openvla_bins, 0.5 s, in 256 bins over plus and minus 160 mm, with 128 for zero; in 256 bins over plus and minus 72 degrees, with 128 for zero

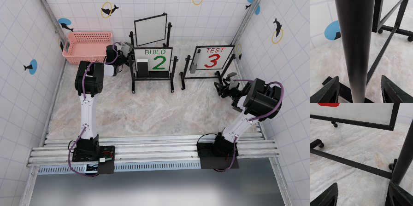R 370 -119 988, -45 -62 65, 89 -38 25, 59. L -133 -310 1089, 61 -51 61, 77 56 -31, 47. Camera 881, 2 -48 -88

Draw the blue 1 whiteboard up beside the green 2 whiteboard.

128 128 128 128 128 128 160 128 128 129 128 128 128 11
